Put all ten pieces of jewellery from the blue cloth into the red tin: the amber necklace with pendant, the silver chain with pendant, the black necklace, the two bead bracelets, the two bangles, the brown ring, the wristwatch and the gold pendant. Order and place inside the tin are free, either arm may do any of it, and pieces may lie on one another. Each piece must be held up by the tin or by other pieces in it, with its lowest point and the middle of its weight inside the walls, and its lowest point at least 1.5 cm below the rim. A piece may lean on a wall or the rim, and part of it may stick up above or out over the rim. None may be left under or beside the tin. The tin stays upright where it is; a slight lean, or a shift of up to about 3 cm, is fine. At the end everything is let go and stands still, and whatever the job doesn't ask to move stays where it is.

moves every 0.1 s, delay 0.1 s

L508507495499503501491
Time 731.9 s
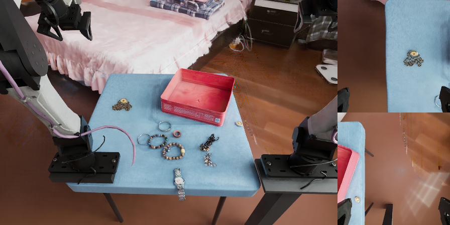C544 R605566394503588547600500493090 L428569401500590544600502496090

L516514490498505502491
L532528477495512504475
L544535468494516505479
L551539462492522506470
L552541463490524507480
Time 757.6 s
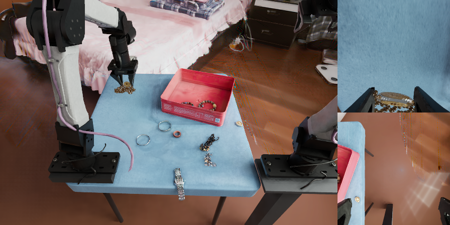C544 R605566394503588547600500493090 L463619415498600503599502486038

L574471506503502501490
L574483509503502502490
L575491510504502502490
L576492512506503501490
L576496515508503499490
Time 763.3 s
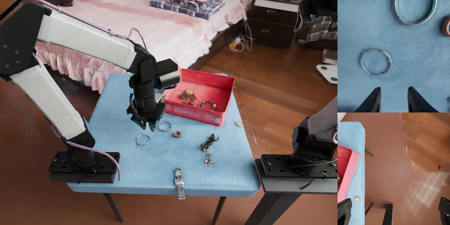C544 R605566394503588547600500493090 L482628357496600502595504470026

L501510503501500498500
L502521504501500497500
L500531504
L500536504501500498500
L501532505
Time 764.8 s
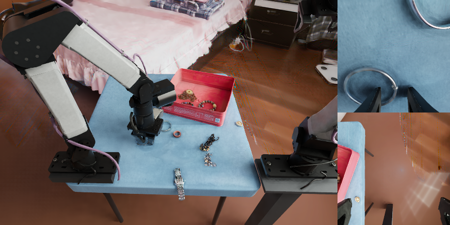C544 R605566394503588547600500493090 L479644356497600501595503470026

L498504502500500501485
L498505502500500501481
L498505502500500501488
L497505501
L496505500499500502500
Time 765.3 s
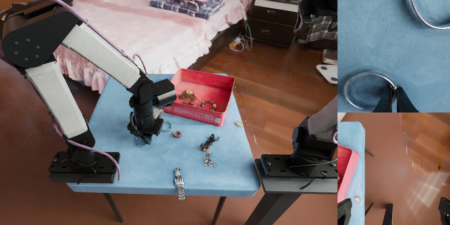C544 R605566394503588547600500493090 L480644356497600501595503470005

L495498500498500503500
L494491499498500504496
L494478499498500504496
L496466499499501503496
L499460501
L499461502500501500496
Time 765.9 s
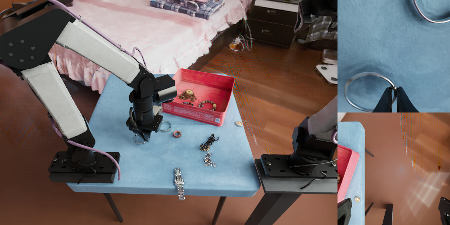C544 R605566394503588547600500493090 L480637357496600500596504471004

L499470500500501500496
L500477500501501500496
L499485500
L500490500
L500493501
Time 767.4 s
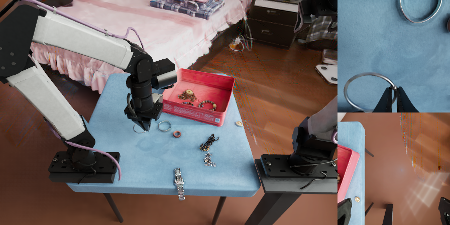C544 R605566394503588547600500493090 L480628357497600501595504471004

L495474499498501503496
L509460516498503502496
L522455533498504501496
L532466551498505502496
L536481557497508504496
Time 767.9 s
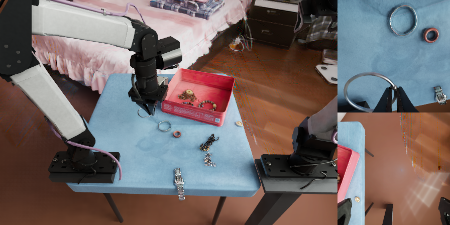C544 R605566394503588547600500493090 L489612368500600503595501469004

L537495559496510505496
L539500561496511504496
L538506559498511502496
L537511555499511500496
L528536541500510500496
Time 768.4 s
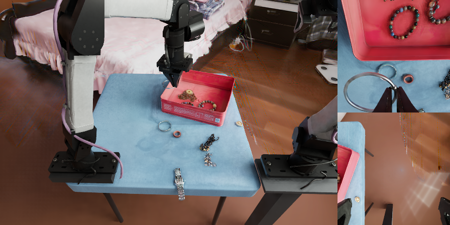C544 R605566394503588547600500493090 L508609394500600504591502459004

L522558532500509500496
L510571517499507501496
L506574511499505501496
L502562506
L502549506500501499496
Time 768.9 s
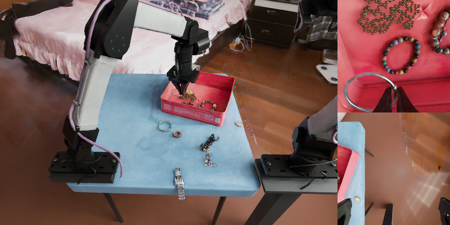C544 R605566394503588547600500493090 L512630399497600502587504452004

L502534505
L501526504499500500496
L499520503499500500515
L498518501498500501515
L497515501498500501512
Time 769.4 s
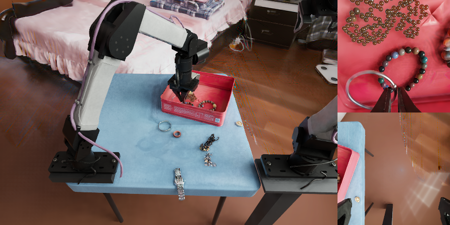C544 R605566394503588547600500493090 L512636400498600503587503451018

L496515500
L496515500
L497515500
L497514500
L498509499
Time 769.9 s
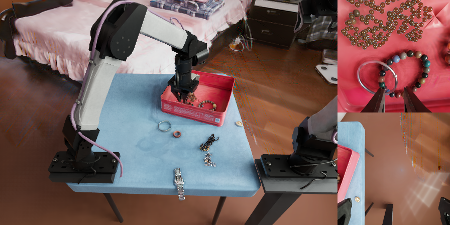C544 R605566394503588547600500493090 L512638401497600502587503451018

L499504499
hold
hold
hold
hold
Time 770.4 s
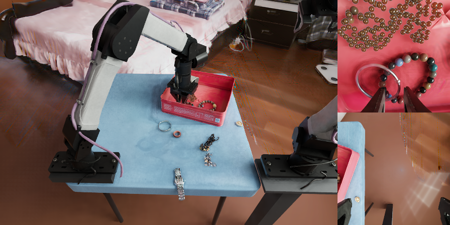C544 R605566394503588547600500493090 L511640400496600501587504451018

L498486498499500501500
L496473496
L498450499504499499500
L503429505511498494500
L502424501521496488508
L499430495529494484508
L482456472531492484522
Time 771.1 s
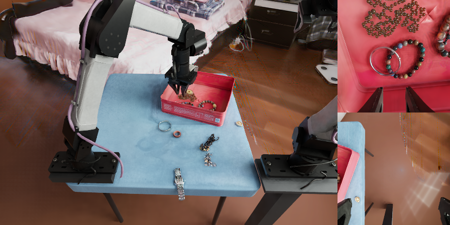C544 R605566394503588547600500493090 L508622399503599513588503453026

L475478458531491484519
L475497457528491485527
L482503466527490484518
L493509483520491486517
L498515493513493490509
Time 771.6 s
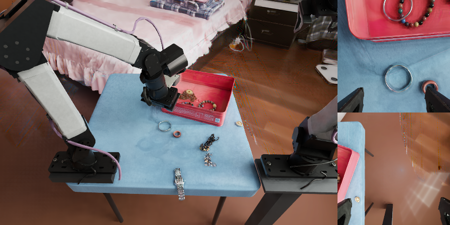C544 R605566394503588547600500493090 L492626375511592537590507457065

L506505504509494492505
L509496509508495493500
L511490509507496493500
L509491507505498495500
L507492505504498496500
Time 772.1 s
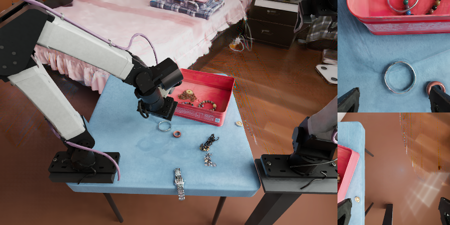C544 R605566394503588547600500493090 L492629375513590542592504462069

L506493504504499497500
L505493503504499497500
L504494503503499498500
L502495502
L501496502
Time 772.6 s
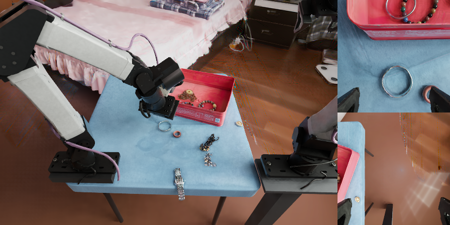C544 R605566394503588547600500493090 L493628376514588545593504463069

L501497501
L501498500
hold
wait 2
L505509501500501498500
L509519502501501497500
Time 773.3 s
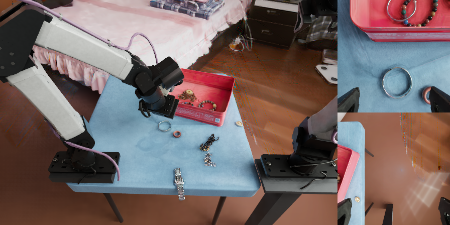C544 R605566394503588547600500493090 L494627377515588546593503463069

L507531501
L503540498
L500535498499500501500
L501527499
L501521500500500500500
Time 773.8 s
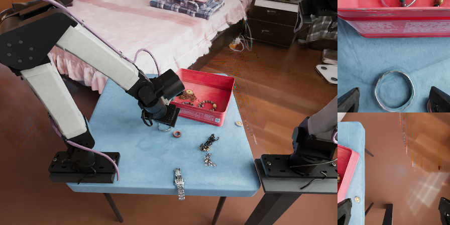C544 R605566394503588547600500493090 L495638376516587546593502463069

L499520499
L496519497
L494519495
L492519493498500502500
L490520491498500503500
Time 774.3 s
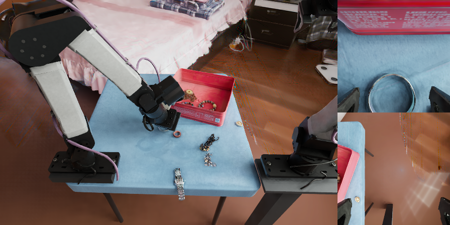C544 R605566394503588547600500493090 L495643376517587546593501462069

L492513494498500503500
L494507497498500503500
L495506498497500503487
L495506498497500503487
L496505497498500502460
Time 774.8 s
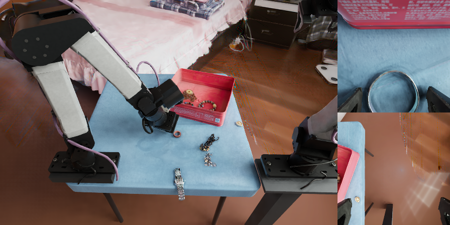C544 R605566394503588547600500493090 L494644375517587547593502463057

L498504497498500502460
L498504497498500502460
L497504498498500502460
L497504498498500502460
L497504498498500502490
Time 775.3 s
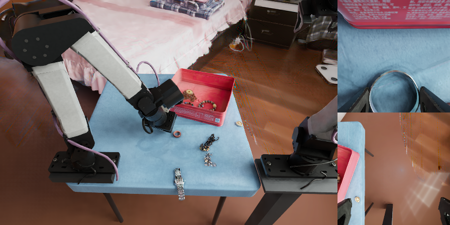C544 R605566394503588547600500493090 L494644375517587547593502463049

L497504498
L497504498
L498504498
L498504498
L498503498
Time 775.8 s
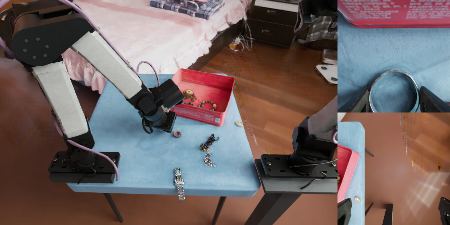C544 R605566394503588547600500493090 L494644375516587546593502463049

L498504497
L498503497
L491492494497501504490
L484481491495501508490
L487453492495501507490
L494428497498500504490
L510417510500501498490
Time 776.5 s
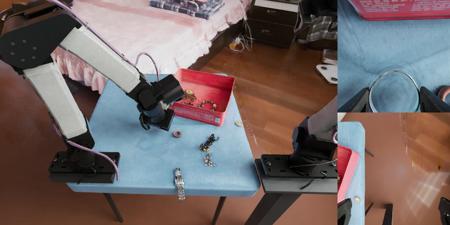C544 R605566394503588547600500493090 L493633374512590543592505462049

L518422517501503497490
L528452531500505499490
L540475543500508500490
L550497553500510502490
L555504557501512501490
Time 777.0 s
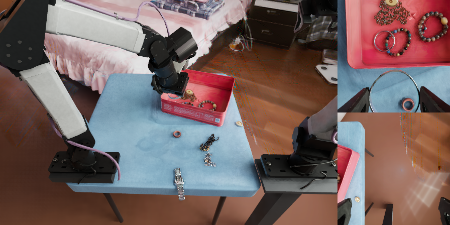C544 R605566394503588547600500493090 L508614388517589542591502459049

L560504560502512498490
L564503563504512496490
L562513562505511495490
L559523559506510495490
L543535543505508496490
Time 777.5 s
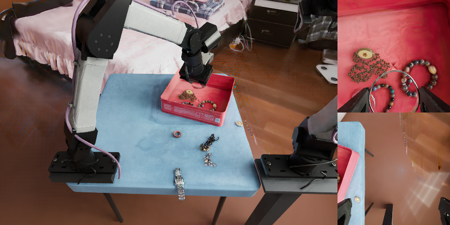C544 R605566394503588547600500493090 L532624411520590539586503449049

L530540531505506496490
L516533518504504496490
L511524514505502495490
L508512511505501495490
L505507509504501496490
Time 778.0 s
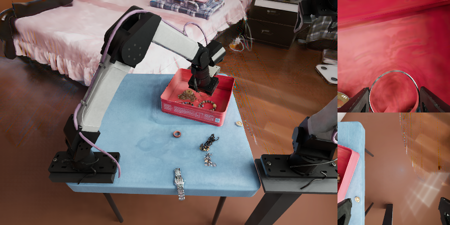C544 R605566394503588547600500493090 L537640416522590538584503445049

L504502508503501497515
L503500507503500498515
L502500506503500498514
L501500506502500498500
L501499506
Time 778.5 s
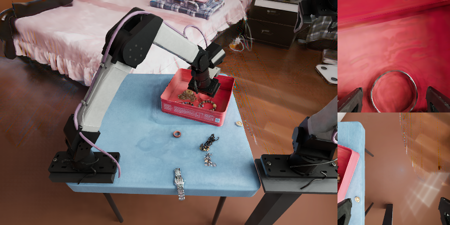C544 R605566394503588547600500493090 L538641416523589539583503445063

L501500506
L500500505
L500501504
L500501502
hold
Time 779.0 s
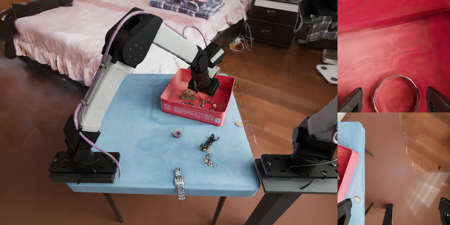C544 R605566394503588547600500493090 L538641418524588540583502445063

hold
hold
hold
R493505496499496499493 L496487496499500502500
R487510493499492498493 L492474493497500504500
R472521484496483496481 L489444493497500504500
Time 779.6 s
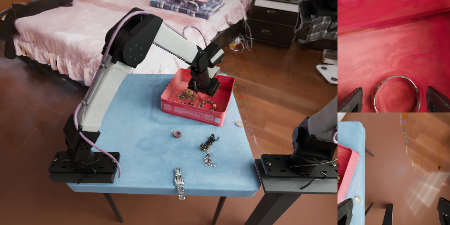C544 R604568393502589546600500495084 L537641417522590538583503445063

R462527478495475493485 L490413496
R455531473494464491477 L475394497502500497500
R454534472493458489484 L457390495503499495500
R455535472492450487485 L434407488502495497500
R454536472491445485493 L421429483500493499500
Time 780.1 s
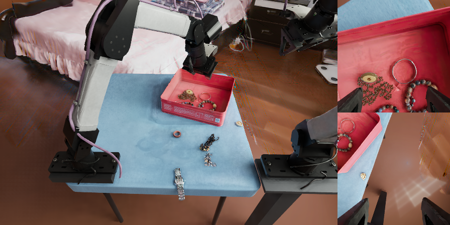C544 R584581382490594534591494541051 L527610418524588541585502447063

R455537472492439484500 L415448477497491501500
R455538471492436483500 L414455476497489501500
R456540472493434483500 L415455476498487501500
R455540475494434484500 L414456475498486500500
R455541476496435485500 L414459474498485500500
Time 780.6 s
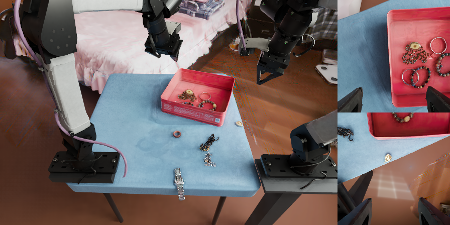C544 R564595370488599513527491596048 L492592413516589543593502463063

R455541476497436487500 L413463473498485500500
R455542476499440489500 L414467471498486500500
R455542476500444491500 L416470470498487500500
R457542477500451493500 L418472471498489500500
R459542477501457494500 L421473471498491500500
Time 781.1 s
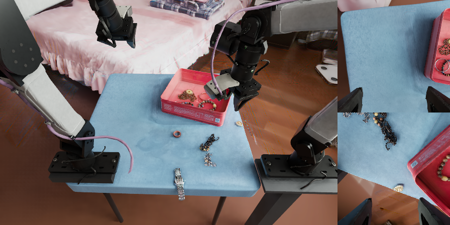C544 R544612360496600502450496587047 L455578408505588547599501488063

R466540481501467496500 L431475474499494500500
R472537483500475497500 L443473478501498500500
R484531488500486497500 L461475483503502501500
R492528489499492496500 L473477487503504502500
R500519493499496496500 L490482490503506501500
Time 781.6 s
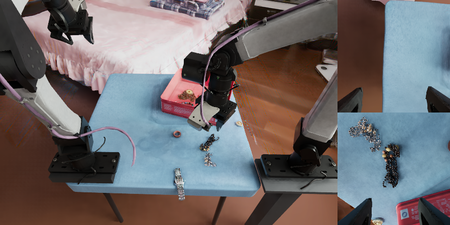C544 R532625353498600501426498567047 L429573403498589545600502501063

R504512495499498497500 L499486492503505500500
R506506497499499497500 L505489493502504499500
R507505496499499496500 L505490494502503499500
R508505496499499496500 L504490494503502499500
R508504496499499496500 L504489495503501499500
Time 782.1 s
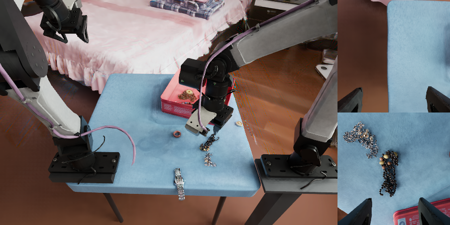C544 R531627353498600502425497566047 L428572402499589545600503497063

R508504496499499496500 L503490495
R507503496499499497500 L502491496
R506503497499500497500 L501495497
R505502498
R503501499
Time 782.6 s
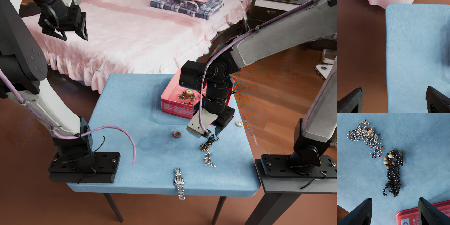C544 R533628352501600501425500566047 L428569401500588547600502496063

hold
hold
hold
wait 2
R496510503500500502500
R493521506501500503500
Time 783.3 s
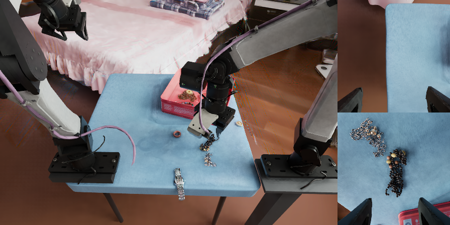C544 R533628352502600501425501566047 L428569401500588547600502496063

R493530507501500503500
R493533507501500503500
R492525507502500504500
R492519507502501505500
R492513507502501505500
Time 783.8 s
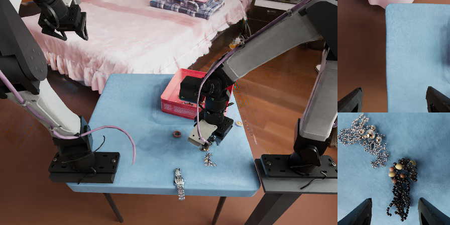C544 R534640352504600500424503565047 L428569401500588547600502496063

R492512507502501504500
R494511506501501503500
R495510505501501503500
R497509504501501503500
R498509504501501503500
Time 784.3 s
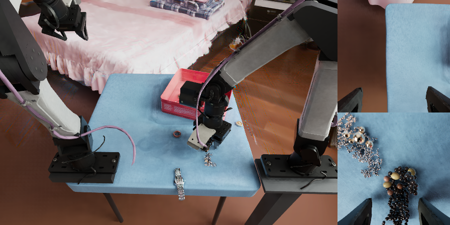C544 R534644352503600500424502565047 L428569401500588547600502496063

R498510503
R500512502
R502512501
R503513501500501500500
R502508501
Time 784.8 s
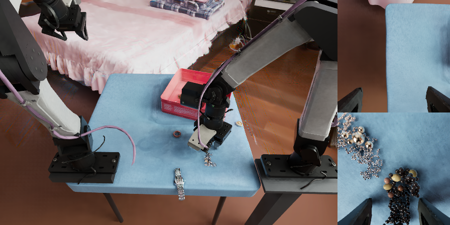C544 R534644352501600501424501565047 L428569401500588547600502496063

R501504502
R500504502499501500484
R499504503500501500484
R500504501499500500461
R500504500499500499469
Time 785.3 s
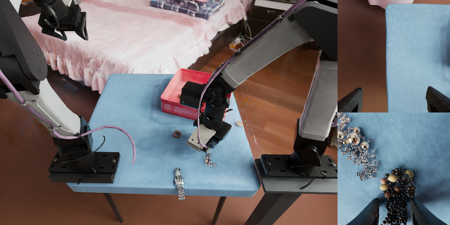C544 R533644353501600501424499565021 L428569401500588547600502496063

R501504500499500499481
R501504500499500499481
R501504500499500500481
R501504500
R501504500
R501504500
R501504500
R501504500
R507491497498500497490
R513477494496500494490
R513450496496501494490
R506425503497502498490
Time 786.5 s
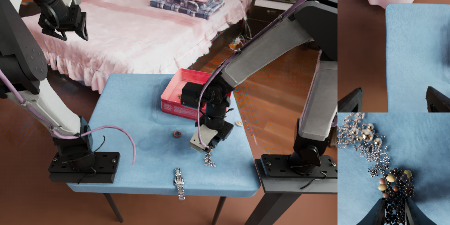C544 R537641351507600498424507565020 L428569401500588547600502496063

R500416523498509504490
R503421537496516505490
R509444553494525506490
R509461563492530508490
R506482565493534510490
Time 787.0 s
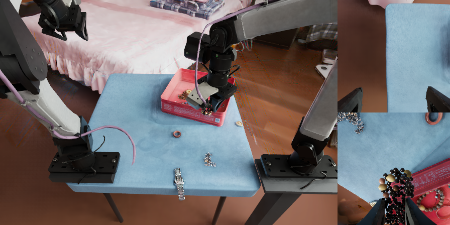C544 R536613371496600499443499582020 L428569401500588547600502496063

R501493565495536513490
R495517549497535514490
R490536540500534515490
R488550524501526513490
R490556514500520510490
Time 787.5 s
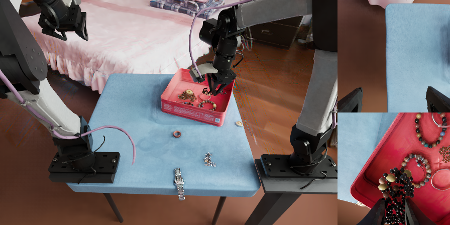C544 R539620388488599497480500598020 L428569401500588547600502496063

R489544511502513508490
R489533512503509507490
R489518512503505507490
R491510510502504506490
R492504508502503505515
